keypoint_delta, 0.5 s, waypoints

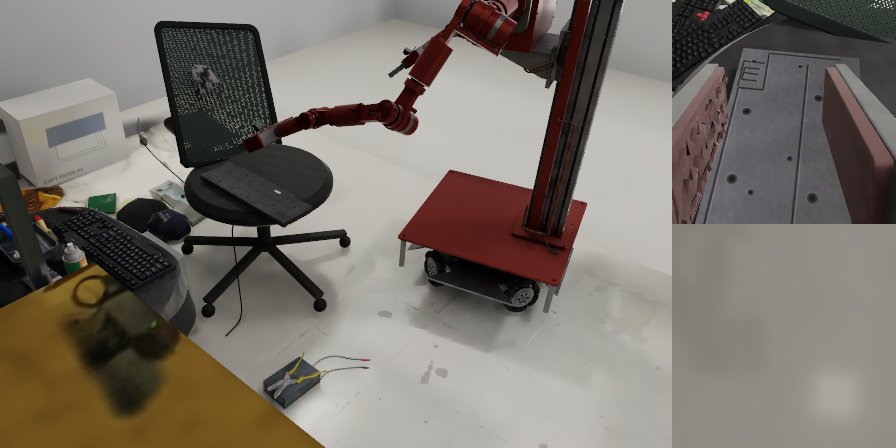R 260 894 2471, -66 68 33, 47 2 88, 94. L -292 874 1738, -69 51 52, 60 -1 80, 31. Base. Head 27 50. Camera 1497, 0 56 83, 100 0 0

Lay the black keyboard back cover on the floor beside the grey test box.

R500597500 L500598500497500497502499504 B500500500 E500500
